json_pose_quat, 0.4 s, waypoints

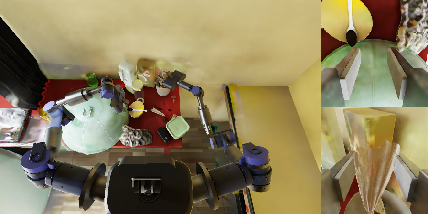R 743 -49 237, 63 73 -26, 76 -65 1, 38. L 470 199 213, -2 -14 -99, -100 4 1, 30. Camera -92 -32 1332, 46 -1 -89, 0 -100 1
{"right": {"position": [0.743, -0.049, 0.237], "rotation": [0.251, -0.720, -0.332, -0.555], "gripper": 0.038}, "left": {"position": [0.470, 0.199, 0.213], "rotation": [0.055, 0.690, -0.720, 0.046], "gripper": 0.030}}

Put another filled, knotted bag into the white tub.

{"right": {"position": [0.744, -0.058, 0.153], "rotation": [0.244, -0.728, -0.325, -0.553], "gripper": 0.000}}
